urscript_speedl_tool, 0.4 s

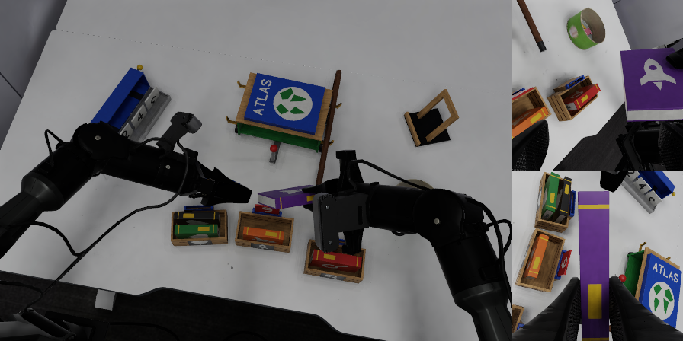R 85 659 230, -61 71 35, -9 -50 86, 17. L -39 684 254, 85 53 -7, 43 -76 -49, 79. Camera 944, 0 92 38, 100 0 0

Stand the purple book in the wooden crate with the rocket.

speedl(in_tool([0.039, 0.006, -0.126, -0.18, -0.22, 0.22]), a=5) # right
rq_move(255) # right
speedl(in_tool([0.062, -0.119, 0.000, 0.34, -0.01, 0.04]), a=5) # left
rq_move(74) # left
